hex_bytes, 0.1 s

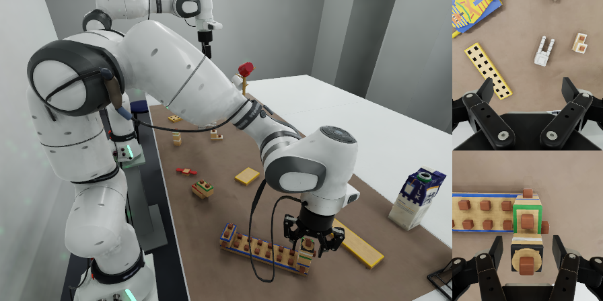R 211 560 404, 0 100 0, 94 0 -34, 62. L -102 293 1341, 3 100 2, 22 1 -98, 88. Camera 647, 0 53 85, 100 0 0

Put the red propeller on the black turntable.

8008008008008008004AB800800800800800800000
